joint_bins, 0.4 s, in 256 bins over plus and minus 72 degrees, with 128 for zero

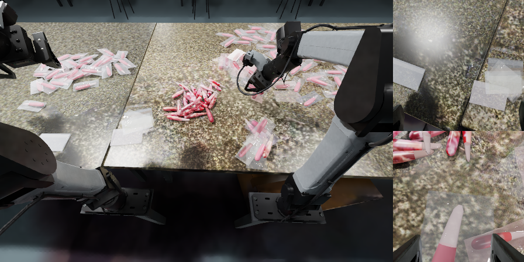R joints 1 104 79 -39 -22 -53, 428 -189 113, 39 38 -84, 83 -54 14, 58. L joints 36 76 99 -84 7 11, 233 406 314, 46 19 -87, 39 -92 1, 98. Camera -90 0 548, 55 3 -83, 4 -100 -2

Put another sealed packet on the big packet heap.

127 162 173 136 137 164 140 128 128 128 128 128 128 255
